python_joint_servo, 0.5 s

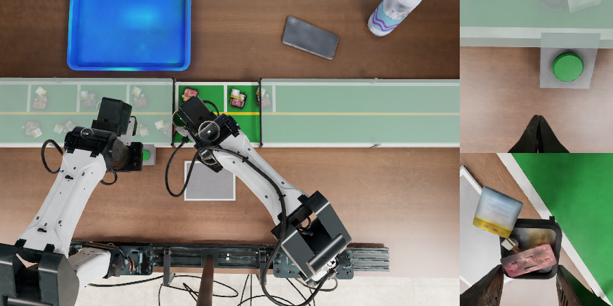R joints 41 111 81 -59 0 -15, 274 -6 82, 1 1 -100, 83 -56 0, 37. L joints -9 88 56 -59 -1 -10, 244 213 91, -3 0 -100, 2 -100 0, 0. Camera 157 -17 998, 12 -2 -99, 2 -100 2
right.servo_j([0.722, 1.941, 1.421, -1.031, -0.006, -0.265])
right.gripper.move(0.037)
left.servo_j([-0.149, 1.535, 0.976, -1.033, -0.011, -0.180])
left.gripper.move(0.000)

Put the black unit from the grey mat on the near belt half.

right.servo_j([0.614, 2.147, 1.617, -1.051, -0.005, -0.387])
right.gripper.move(0.026)
